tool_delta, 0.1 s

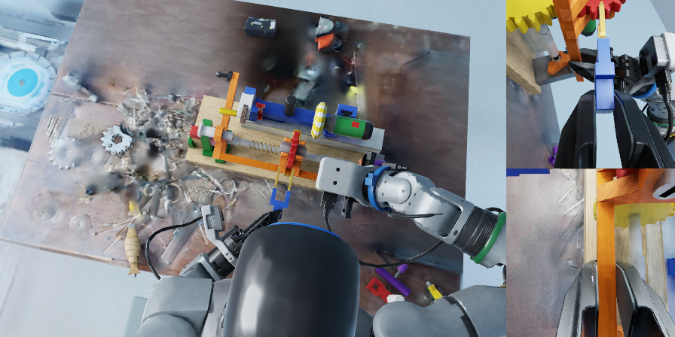R 125 762 231, -55 76 35, 22 -27 94, 12. L 38 754 168, 76 -20 62, -4 -97 -26, 12. Camera 859, 0 95 31, 100 0 0

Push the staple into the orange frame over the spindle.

R492489504505498503488 L498506502497500498488
